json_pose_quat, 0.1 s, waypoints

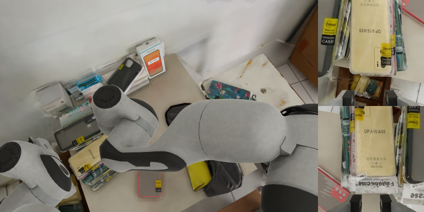R 525 123 150, -2 10 -100, 98 18 0, 21. L 493 325 145, 2 -8 -100, -98 -20 0, 35. Camera 250 89 962, 35 -17 -92, -43 -90 0
{"right": {"position": [0.525, 0.123, 0.150], "rotation": [0.037, -0.639, -0.768, -0.032], "gripper": 0.021}, "left": {"position": [0.493, 0.325, 0.145], "rotation": [0.025, 0.775, -0.631, 0.031], "gripper": 0.035}}

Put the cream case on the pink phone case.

{"right": {"position": [0.527, 0.126, 0.143], "rotation": [0.035, -0.630, -0.775, -0.024], "gripper": 0.022}, "left": {"position": [0.496, 0.326, 0.143], "rotation": [0.028, 0.774, -0.631, 0.033], "gripper": 0.036}}
